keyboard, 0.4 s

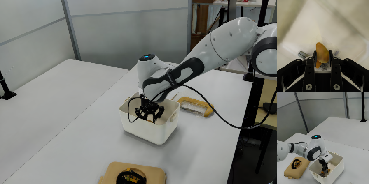R 2 740 846, -1 100 0, 100 1 8, 31. Camera 787, -4 55 83, 100 7 0

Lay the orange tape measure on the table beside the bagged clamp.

> d15 r80 w30 e8 x31
